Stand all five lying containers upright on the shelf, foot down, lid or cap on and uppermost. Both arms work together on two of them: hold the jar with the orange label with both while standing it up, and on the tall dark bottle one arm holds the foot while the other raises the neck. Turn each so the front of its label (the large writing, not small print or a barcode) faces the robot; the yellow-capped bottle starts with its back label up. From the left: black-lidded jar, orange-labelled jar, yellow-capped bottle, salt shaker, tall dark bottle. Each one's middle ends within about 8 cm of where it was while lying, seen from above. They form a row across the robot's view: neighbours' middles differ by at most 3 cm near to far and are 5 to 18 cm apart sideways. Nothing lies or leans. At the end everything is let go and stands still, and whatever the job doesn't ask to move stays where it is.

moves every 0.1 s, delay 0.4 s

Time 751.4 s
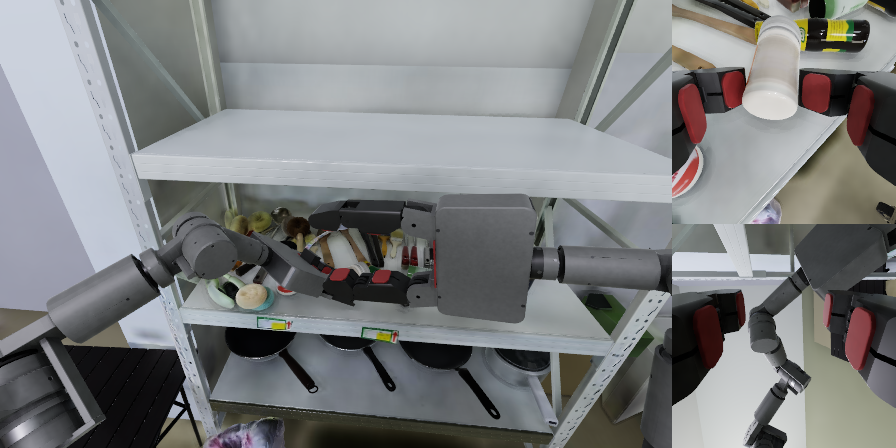C530 R499575360408519535517598491106e599616292 L508642417557566548561504421025e401588313 E500530

L500488500
L501494500
hold
hold
hold
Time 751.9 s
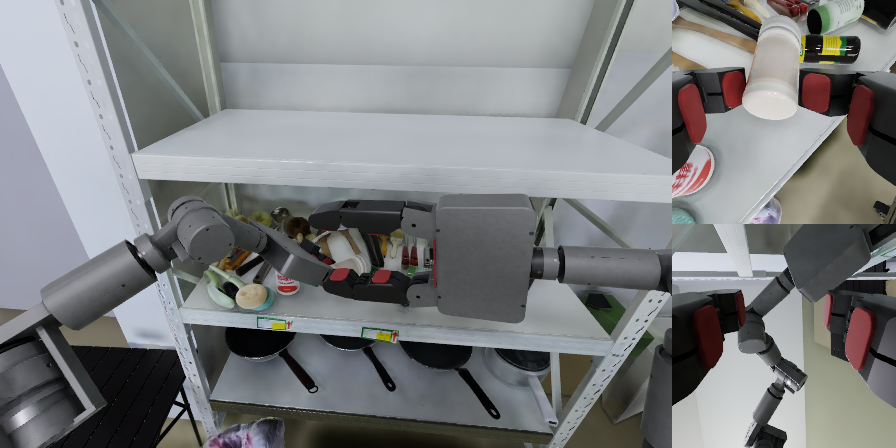C530 R499575360408519535517598491106e599616292 L508635417557566548561504421025e402585315 E500530

hold
Le499501500
L501500501500499498490e498503499
L503500503499497495490e496507498
L505500504498495492490e495509497
L505501506497494490490e494511496
L505501506496493488490e493513495
L506500506495492486490e492515494
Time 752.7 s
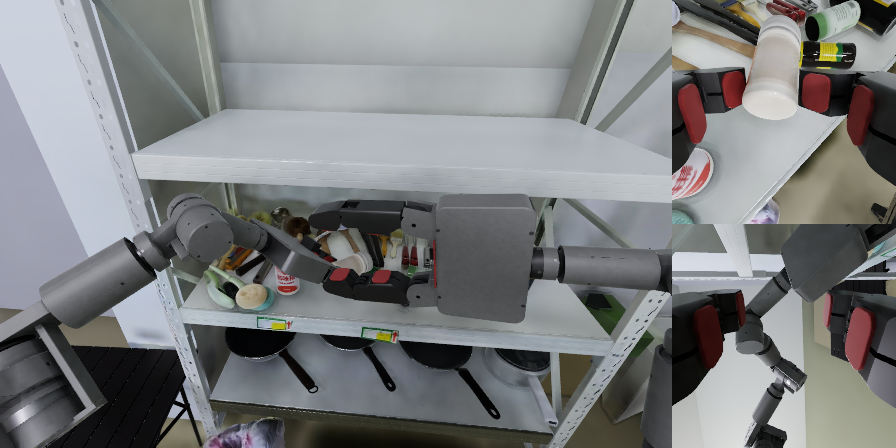C530 R499575360408519535517598491106e599616292 L509633417559565548562502422025e401585315 E500530

L507499506494491484490e491517493
L507498505494491483490e490519491
L506497504493491481490e488521489
L505496503492490479490e487522488
L504495500491490477490e485523486
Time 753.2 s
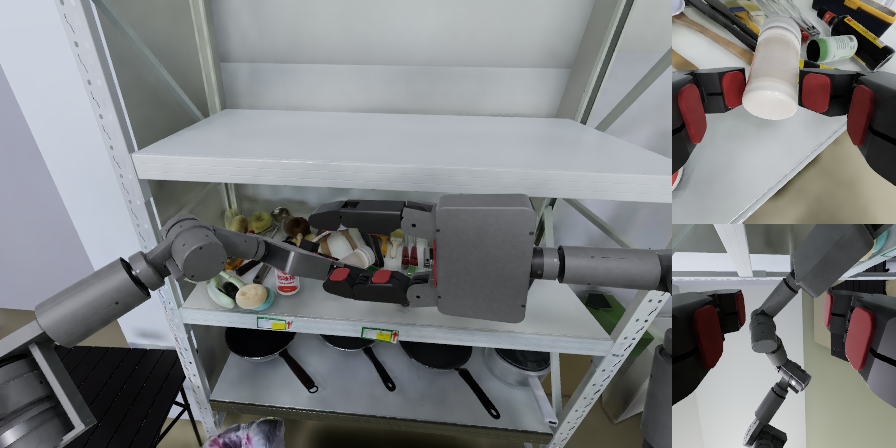C530 R499575360408519535517598491106e599616292 L512632420565556552570483431025e397591312 E500530

L502493497490491476490e485524484
L501491495489492475490e485524482
L499489492489492474490e484523481
L497488488488493473490e483523479
L495485484488495472490e483522477
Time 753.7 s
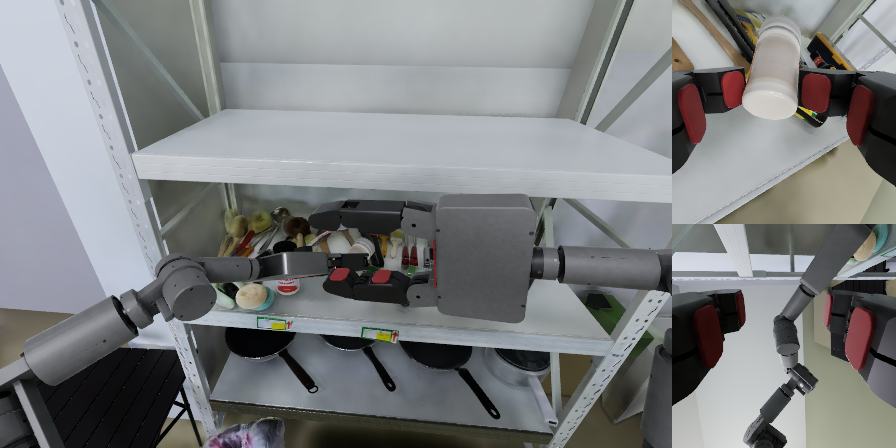C530 R499575360408519535517598491106e599616292 L515630422573538557568447448025e391602306 E500530

L492484482487496471490e483521476
L490482478486497471490e483520475
L488480475486498471490e483519474
L485479472486500470490e483517473
L482478470486501470490e482514473
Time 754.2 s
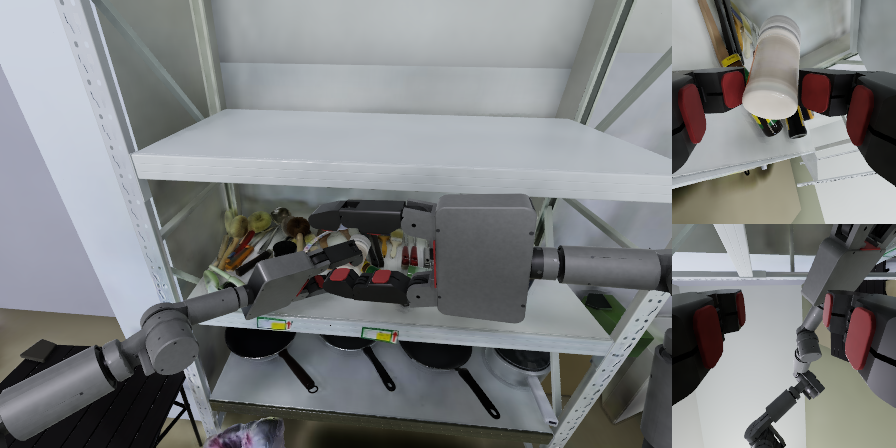C530 R499575360408519535517598491106e599616292 L514623416578514561538412471025e383613296 E500530

L481476465487503471490e483514472
L478475465486504471490e484512471
L475474464487504472490e484510472
L473474464487505472490e484508473
L472475465487507472490e486506474
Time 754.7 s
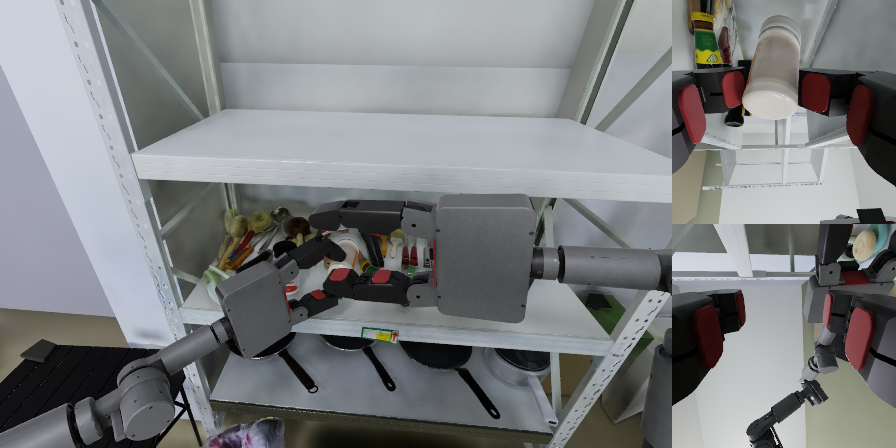C530 R499575360408519535517598491106e599616292 L506612403578487562486401497025e374622282 E500530

L471475464488507474490e486505475
L471475464489507475490e487504475
L470476467490508476490e488503477
L470479469491508478490e489501479
L471480470492507480490e489500481
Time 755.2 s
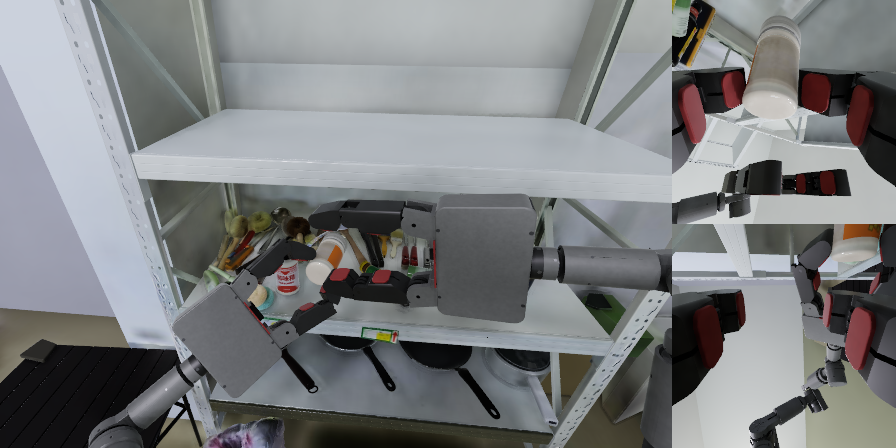C530 R499575360408519535517598491106e599616292 L494598385571464560441423523025e367627269 E500530

L472481473493507481490e490500483
L474483476494507483490e492499485
L477486479495506486490e493499486
L480488482496505488490e494499488
L484491486496504490490e495499491
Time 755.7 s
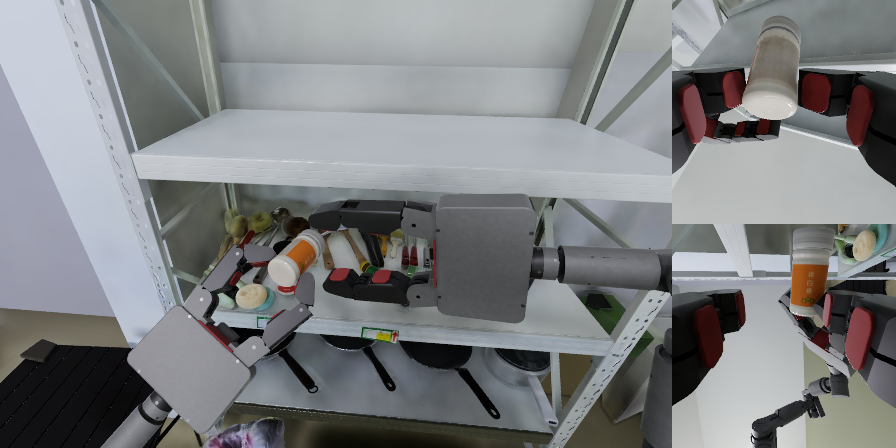C530 R499575360408519535517598491106e599616292 L478586369561447559421457543025e361628258 E500530

L488493490497503493490e496499494
L493496494499502496490e498499496
L497498497e499500499
L499499498
hold
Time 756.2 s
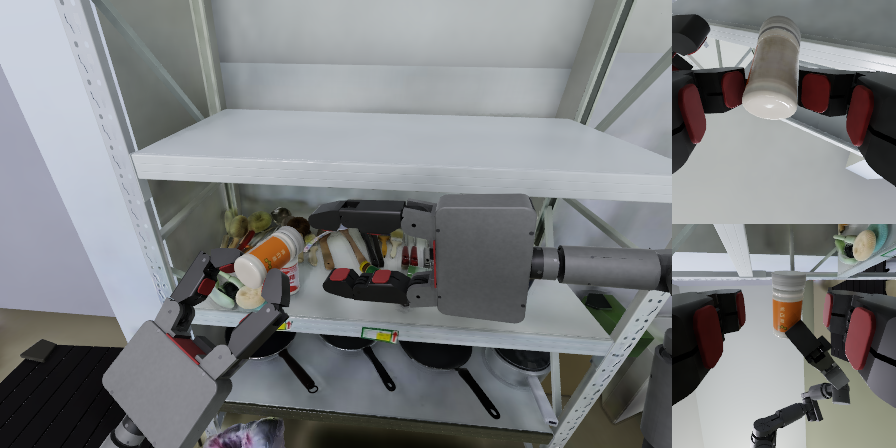C530 R499575360408519535517598491106e599616292 L468580360554439559418479553025e358627253 E500530

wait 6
R495501502 L504499498501500501490
R489503505 L509498497503500503490
R487503505e507499500 L512498496504500504490
R487503505e512499501 L512498495505499504490
R488503506 L511497495505499504490e507505499
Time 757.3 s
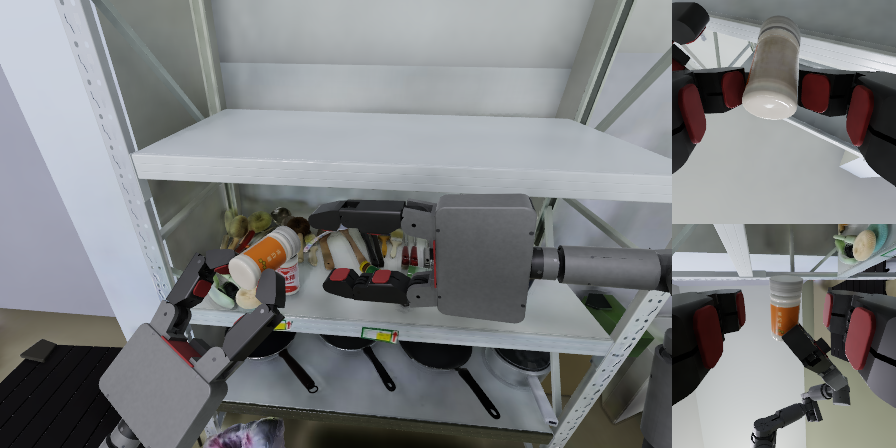C530 R499575360408519535517598491106e599616292 L467579359553439558418481554025e358627252 E500530

R493502504 L506498498503500502490
R494501502 L507499498
R492501502e510498502 L509498496
R491502502e512497502 L510497496
R493502503 L509498497
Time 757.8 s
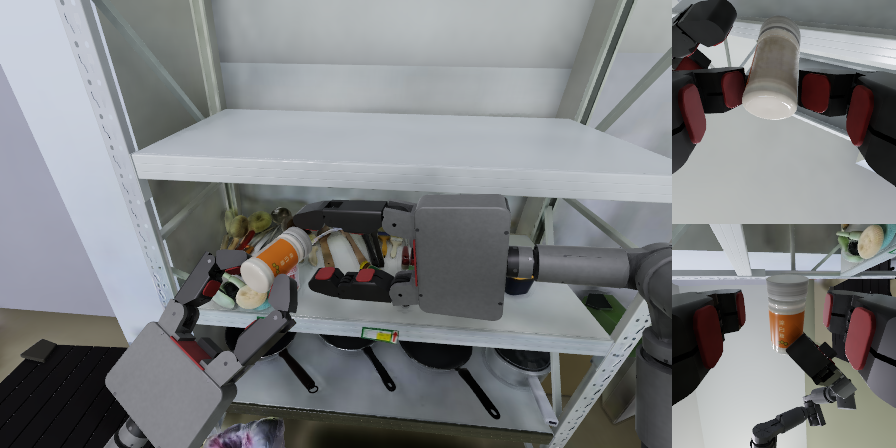C530 R493576362408519535517598491106e600616292 L473578357557438554419472552025e359628253 E500530

R494501503 L509499497e509507491
R494501503 L508499497e509507490
R496501501e508497502 L505499498
R498500500500500500460e510497502 L501499499
R500500501500500499460
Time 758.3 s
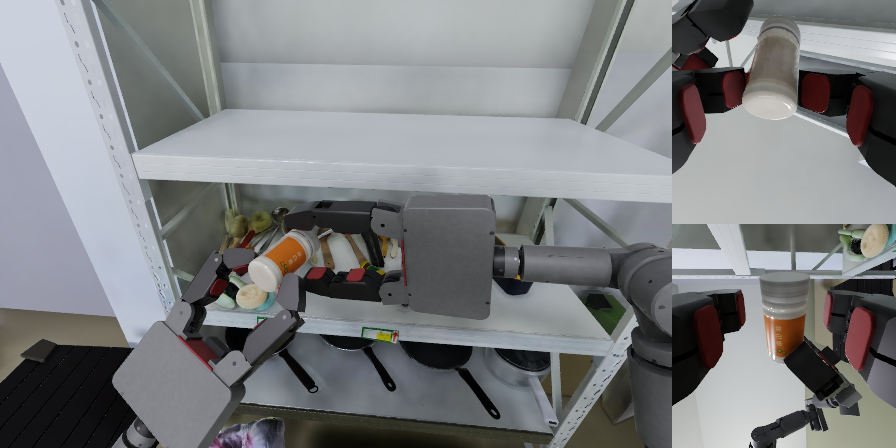C530 R489577363408519535517598492106e602616292 L477577355557438554419472552025e362630252 E500530

R500500501500500500460
R500500500500500500460
R500500500500500500460
R500500500500500500468 L499500501500499500485
R500500500500500500469 L499500501500499500484
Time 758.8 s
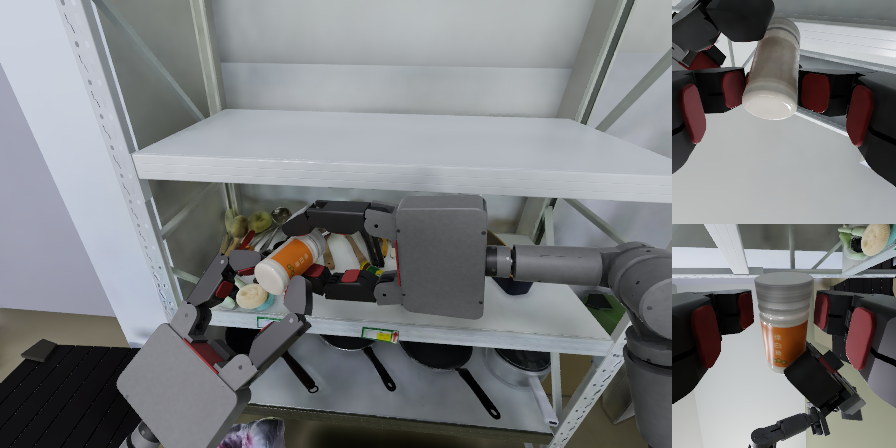C530 R487577363408519534517598492062e604615292 L479577354557438553420472553025e364631250 E500530

R501500501500500500469 L500500501500499501484
R501499500500500500469
R500499500 L499500501500500500540
L499500501500500500540
L499500501500499500540
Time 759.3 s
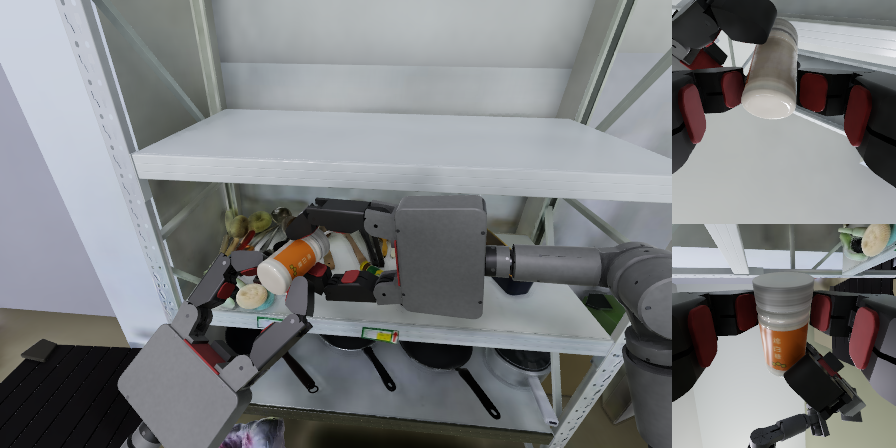C530 R487578364408519534517598492042e604615292 L480577354557438554420472553028e365632250 E500530

L499500500500500500540
R500501499500500500471 L500501500500500500540
R500500500500500500472 L500500500500500500519
R500500501500500500474 L500500500500500500522
R500500500500500500474 L500501501500500500509
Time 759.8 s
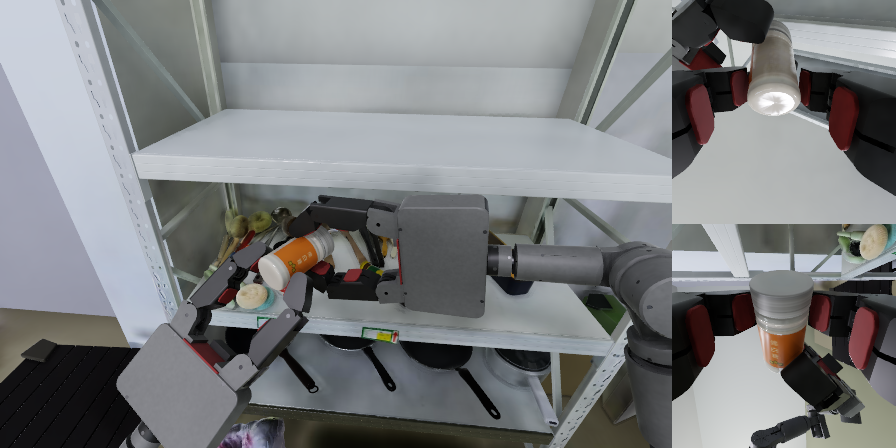C530 R488578364408520535518598491039e604615292 L479577354557438554420472552073e364632249 E500530

R500500500500500500474
hold
hold
R502498502 L498501498
R503497503 L497503497
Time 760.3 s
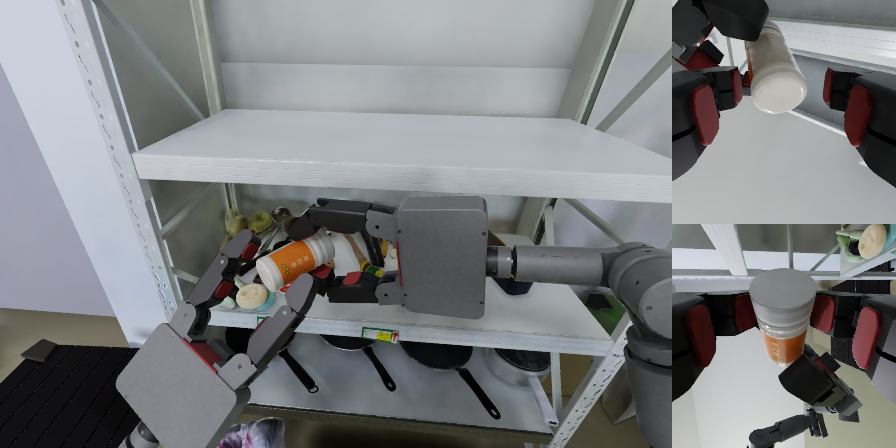C530 R488578364408520534518598492037e604615292 L479577354557438554419472552106e364632249 E500530

R503496503 L497504497
R503497502 L497503497
R503497502 L497503497
R502497502 L498503498
R502497502e508496503 L498503498
R502497502e509496503 L498503498
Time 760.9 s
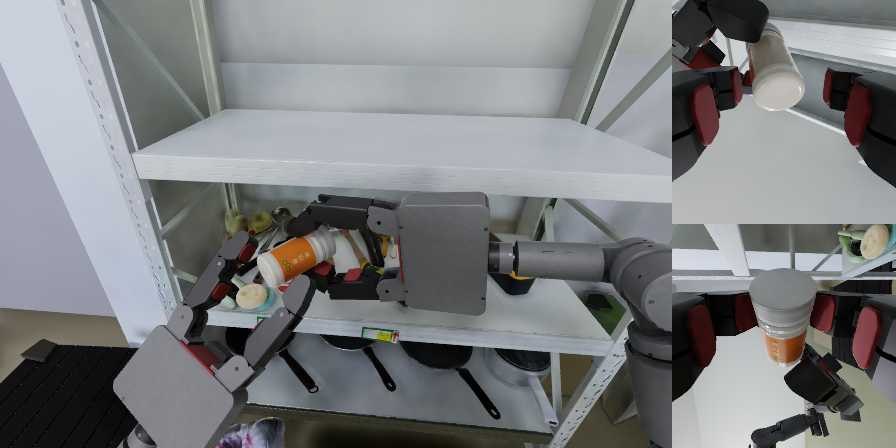C530 R488577365408519534518598492037e605614293 L477577353556438554419472552106e364631249 E500530

R503498503 L498503498
R503498503 L498503497
R502497502 L497503497
R502497502 L497503498
R502497502 L498503498
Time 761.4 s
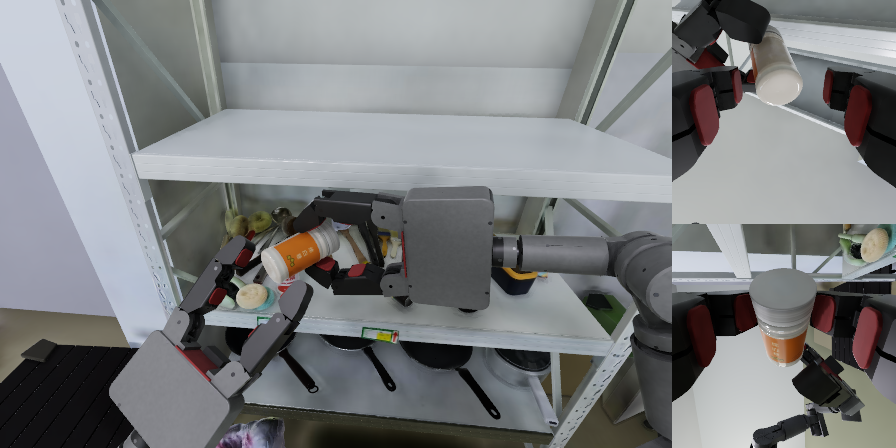C530 R490575366408520534518598492037e607613295 L476579352556438554419472552106e363631248 E500530

R502498502 L498503498
R502499501 L499502498
hold
hold
hold
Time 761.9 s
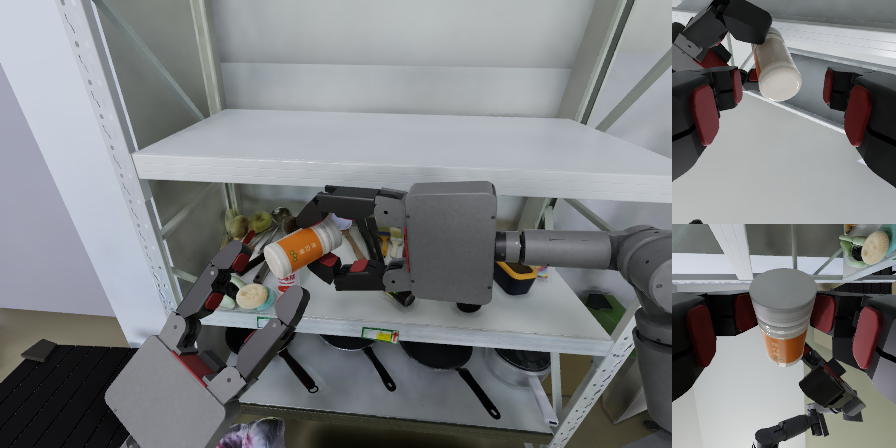C530 R491574367408520534518598492037e608611296 L475580351557438554419472552106e362630247 E500530

hold
L491507493e494497494
L475520478e483492484
L472522474e481490483
L486512485e490494491
L497503496
hold
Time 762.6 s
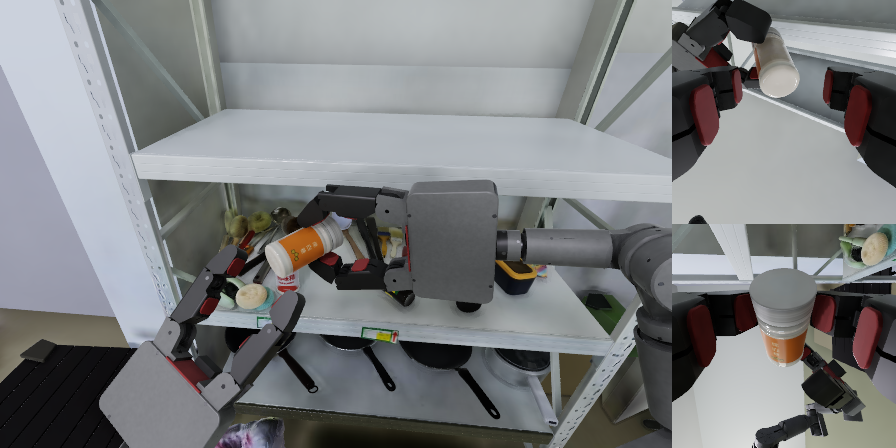C530 R491574367408520534518598492037e608611296 L473581350556437554419472552106e361630246 E500530

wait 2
R500502503499501500490e499501500
R499510509498503499490e497502499
R499522517496505498490e494503497
R500532525494508496490e491504496
R501541530492510495490e489505496
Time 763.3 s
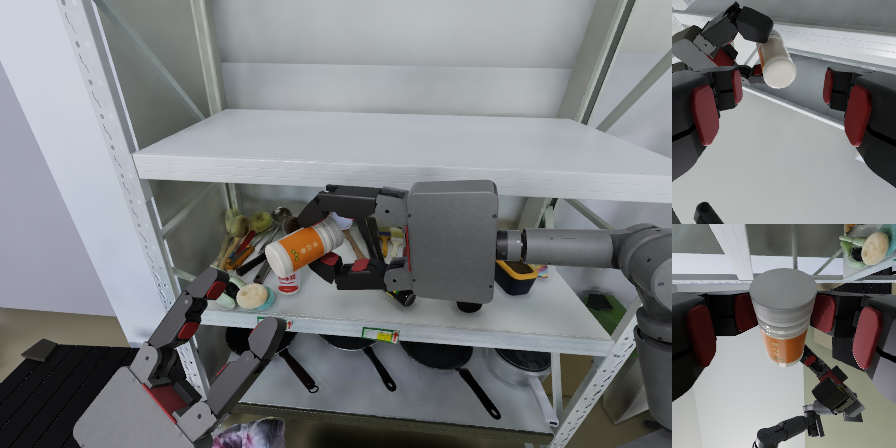C530 R491574367408520534518598492037e608611296 L466588343557438554419472552106e356627242 E500530

R503547534492512494490e487506494
R506551536492514494490e485508492
R508553536492515493490e483508491
R510552534493516493490e482508490
R513550532495517493490e481509488
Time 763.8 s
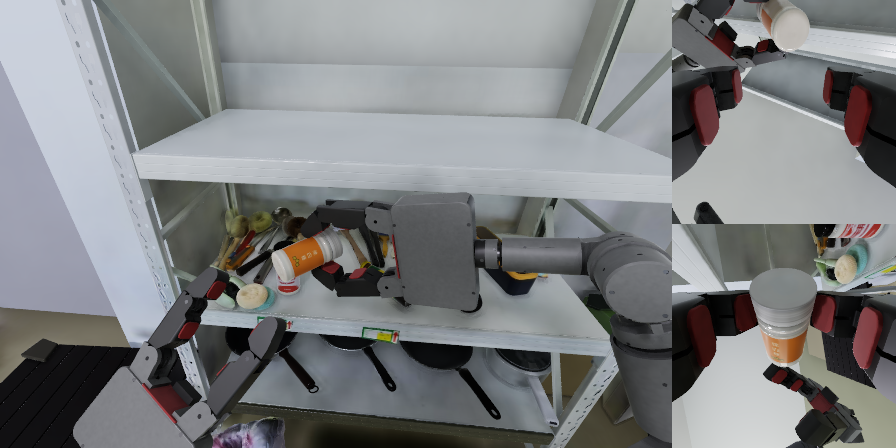C530 R492589379415529544522595479037e604613294 L466588343557438554419472552106e356627242 E500530

R515544530497517493490e481509488
R515538526498516494490e481507488
R515529522500515494490e481506488
R515521519501515494490e481506488
R513513515503514495490e482505488
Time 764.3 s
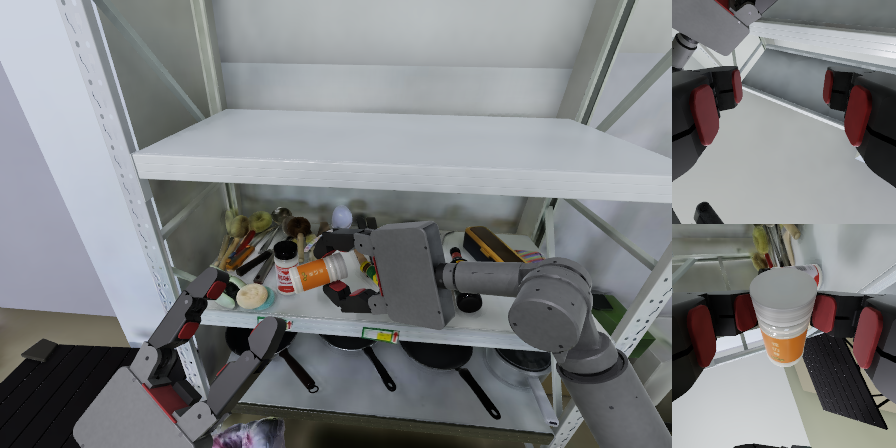C530 R498615397435544561524589461037e595617290 L466588343557438554419472552106e356627242 E500530

R511506512504512496490e484505487
R508500509505510497490e486504488
R506497506505508498490e488504490
R504495504504506498490e491503492
R503494503503504499490e492501495
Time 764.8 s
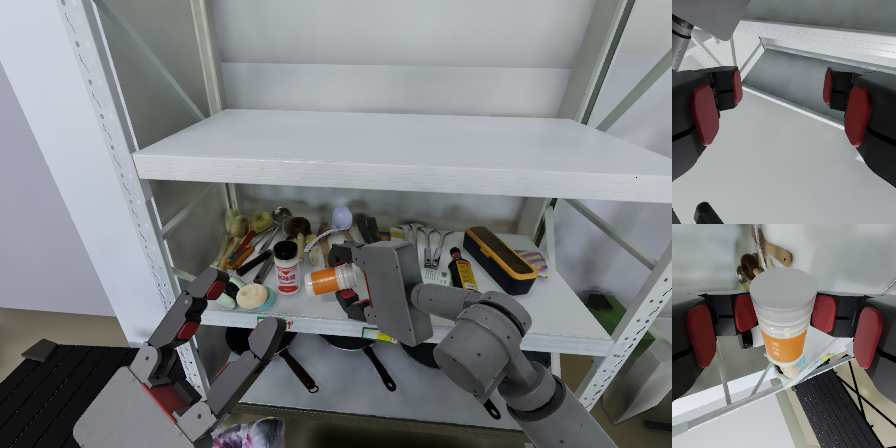C530 R505628408458549576522587456037e586620284 L466588343557438554419472552106e356627242 E500530

R502496502502502500490e496501496
Re499501498
hold
hold
hold
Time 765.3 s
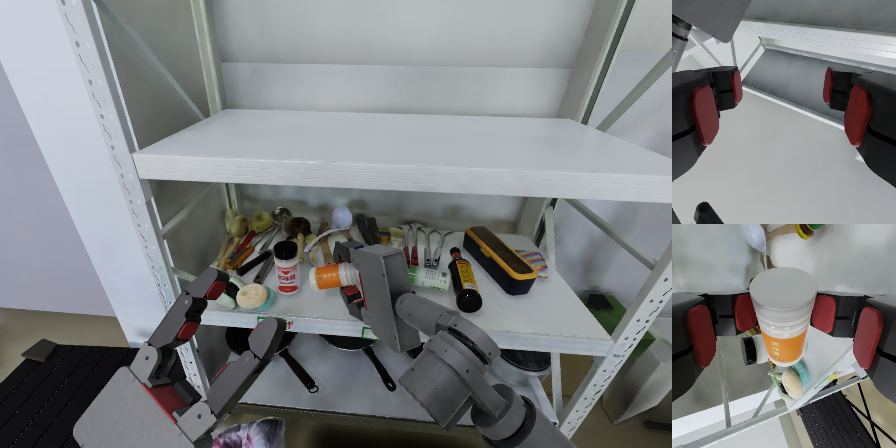C530 R508627410469545584520589459037e580621280 L466588343557438554419472552106e356627242 E500530

hold
L501501501500499501500e501501500
L503502505501498503500e501501502
L507503511502497505500e501500506
L510504516503496508500e501500509
L513504522505494511500e501500511
L515506526506493514500e501500513
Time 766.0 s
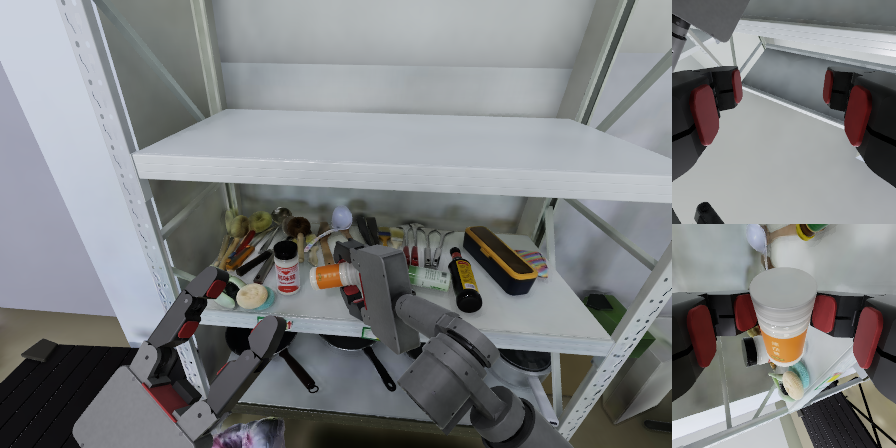C530 R508627410469545584519589459037e580622279 L467587343557438554419471552106e356627242 E500530

L516506530506492516500e501499514
L517507533507491517500e501498517
L517507536509491519500e502498520
L517506538510490521500e502497521
L517506539510490523500e501495521
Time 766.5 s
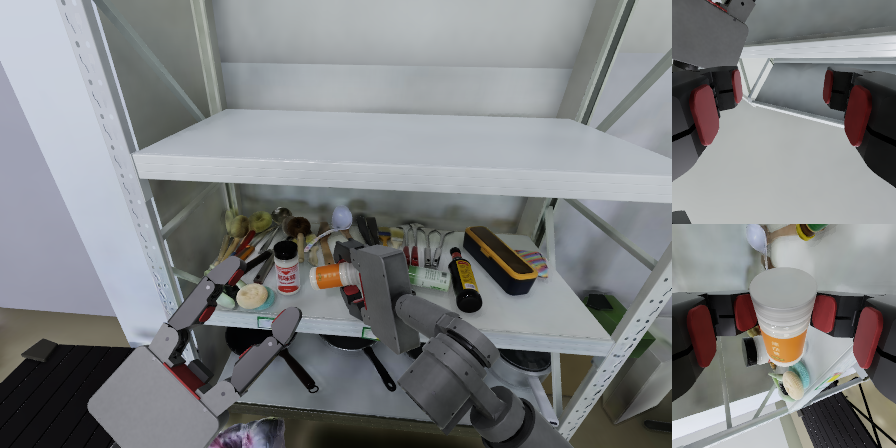C530 R508627410469545584519589459037e580622279 L473590354563445556422452541106e356627247 E500530

L516506540511491524500e501494523
L515506539512491525500e502493524
L513504538513492526500e502492525
L511504536513493527500e502491525
L509503533514493528500e502490525
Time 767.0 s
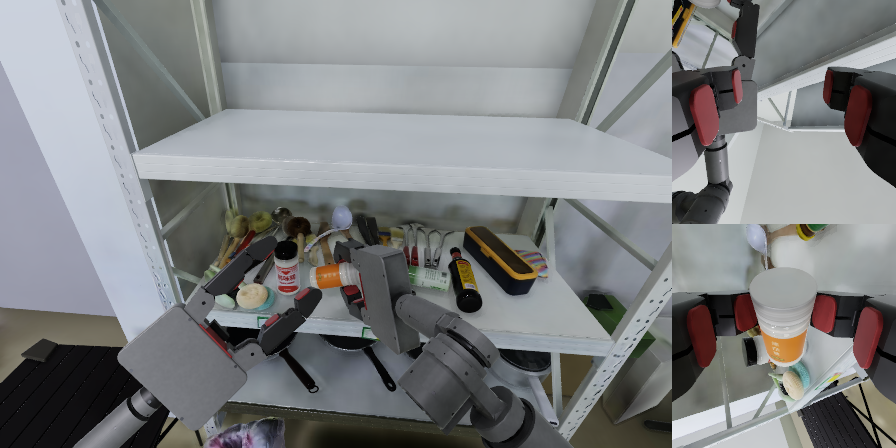C530 R508627410469545584519589459037e580622279 L482594373571461559441421518106e357625257 E500530

L508502529514495528500e502488525
L506502526514496528500e502487525
L503501523515497528500e502486524
L500500519515499529500e502484524
L498500514515500528500e502484523
